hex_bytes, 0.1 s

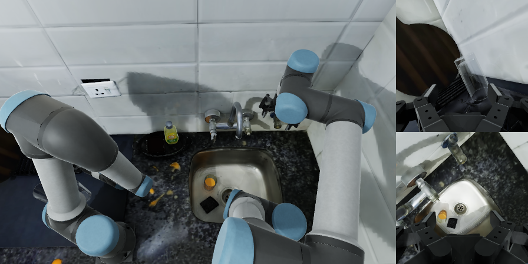R 284 731 488, 2 100 1, 79 -1 -61, 85. L -568 957 464, -91 0 42, 38 41 83, 75. Camera 1042, 0 86 52, 100 0 0

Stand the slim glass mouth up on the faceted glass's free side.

8008008008008008000037E981686577F8116B91E6
